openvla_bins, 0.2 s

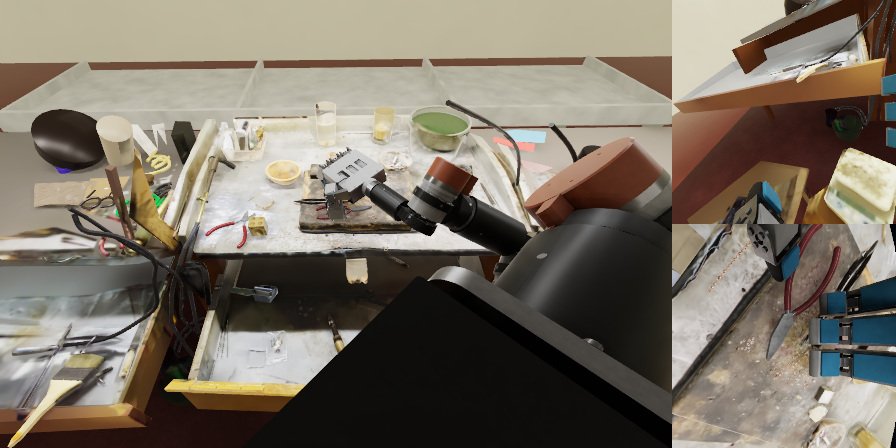R 10 -43 845, 16 62 77, 2 78 -63, 22, tips -99 -62 138, -101 -113 137, -62 -109 119, -37 -125 115. L -572 621 469, -81 -2 59, 50 -56 66, 144, tips -104 36 147, -157 205 127, -127 221 126, -94 234 127. Base. Head -44 45. Camera 615, -1 -72 -70

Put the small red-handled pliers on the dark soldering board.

128 132 131 128 130 127 78 128 128 128 128 128 128 121 116 137 122 116 137 128 128 128 128 128 128 254 128 128 128 128 128 128 128 128 128 128 128 128 128 128 128 128 128
